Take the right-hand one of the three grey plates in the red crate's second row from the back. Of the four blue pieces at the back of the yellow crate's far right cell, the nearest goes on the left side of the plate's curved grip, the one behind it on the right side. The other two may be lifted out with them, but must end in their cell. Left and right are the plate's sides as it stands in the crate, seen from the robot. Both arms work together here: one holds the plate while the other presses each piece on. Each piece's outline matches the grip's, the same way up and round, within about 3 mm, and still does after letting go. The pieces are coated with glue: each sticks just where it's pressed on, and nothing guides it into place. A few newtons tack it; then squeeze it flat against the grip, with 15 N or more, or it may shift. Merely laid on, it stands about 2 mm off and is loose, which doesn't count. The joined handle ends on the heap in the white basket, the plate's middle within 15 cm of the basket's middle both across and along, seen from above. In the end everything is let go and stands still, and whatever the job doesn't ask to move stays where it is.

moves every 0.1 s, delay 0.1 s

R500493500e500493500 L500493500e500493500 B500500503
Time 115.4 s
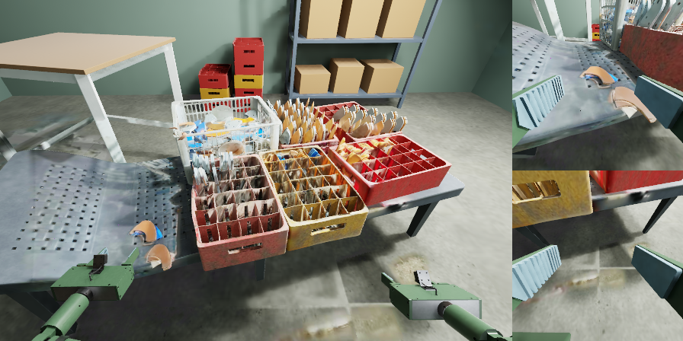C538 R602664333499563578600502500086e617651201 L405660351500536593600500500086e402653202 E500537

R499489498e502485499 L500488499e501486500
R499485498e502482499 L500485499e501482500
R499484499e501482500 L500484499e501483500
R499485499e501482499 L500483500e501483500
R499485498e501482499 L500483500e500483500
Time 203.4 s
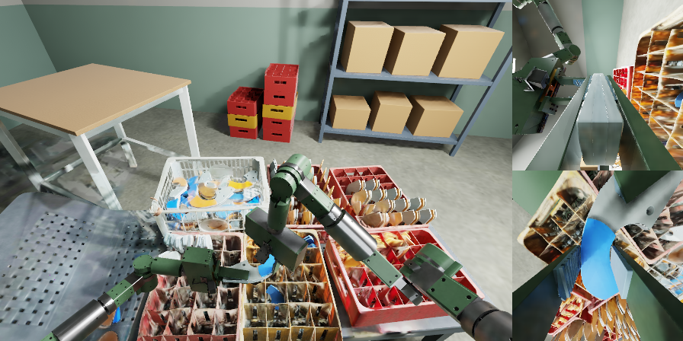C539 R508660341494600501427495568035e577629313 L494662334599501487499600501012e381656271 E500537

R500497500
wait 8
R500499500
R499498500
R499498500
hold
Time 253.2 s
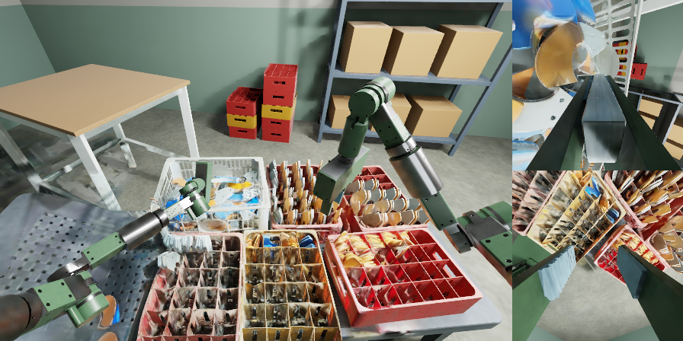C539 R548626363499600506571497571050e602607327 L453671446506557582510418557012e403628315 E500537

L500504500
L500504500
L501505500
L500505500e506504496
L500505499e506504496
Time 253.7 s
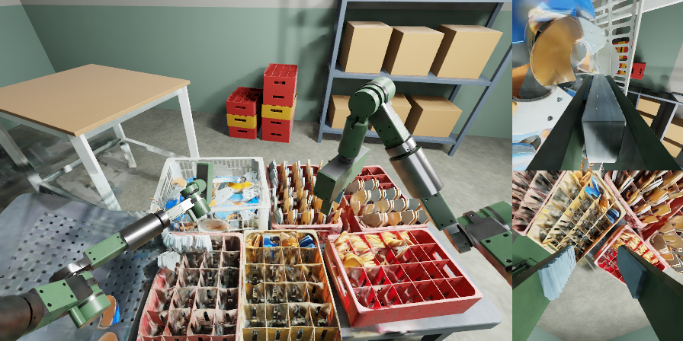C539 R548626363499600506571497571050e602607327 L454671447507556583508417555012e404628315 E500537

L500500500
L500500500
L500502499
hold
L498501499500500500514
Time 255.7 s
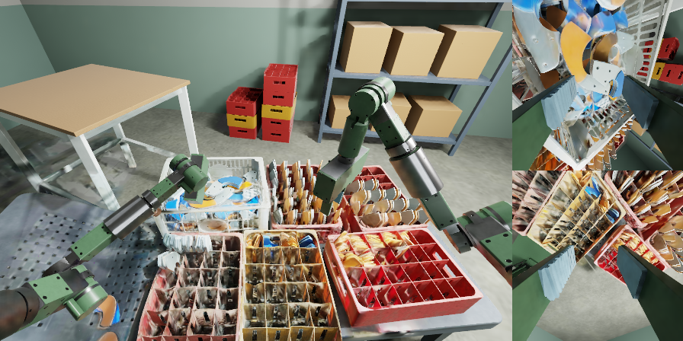C539 R548626363499600506571497571050e602607327 L451660423505581558511441580056e400626316 E500537

L498470480506500500500
L498480487504500500500
L499491494
hold
hold
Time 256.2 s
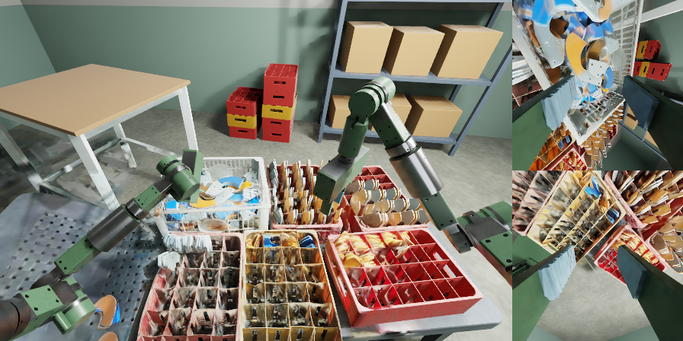C539 R548626363499600506571497571050e602607327 L451648415506576565510435575056e396630312 E500537

hold
hold
hold
hold
hold
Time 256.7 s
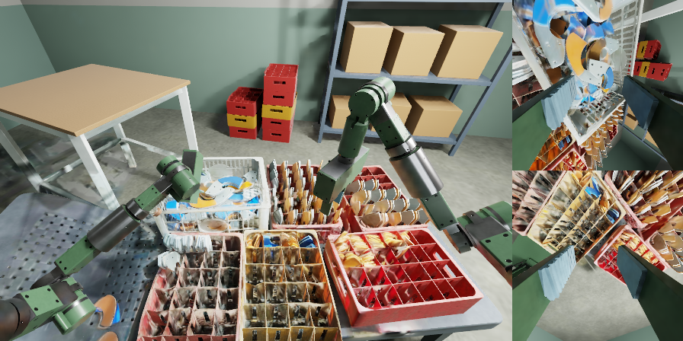C539 R548626363499600506571497571050e602607327 L451648415506576565510435575056e396630312 E500537

hold
hold
hold
hold
hold
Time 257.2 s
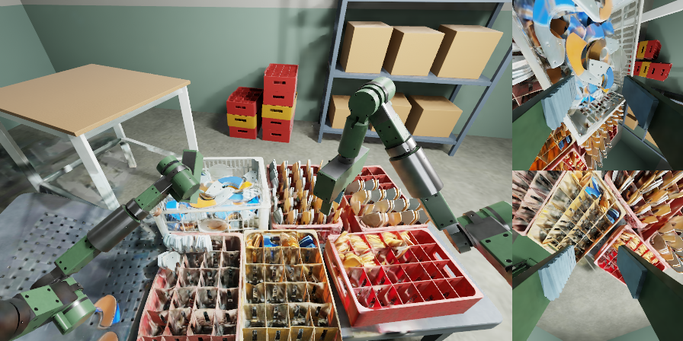C539 R548626363499600506571497571050e602607327 L451648415506576565510435575056e396630312 E500537

hold
hold
hold
hold
hold
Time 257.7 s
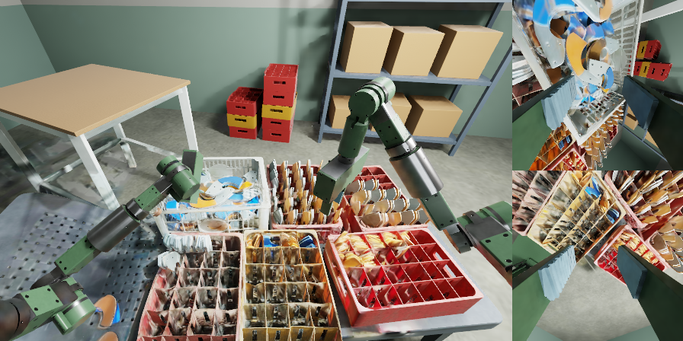C539 R548626363499600506571497571050e602607327 L451648415506576565510435575056e396630312 E500537

done
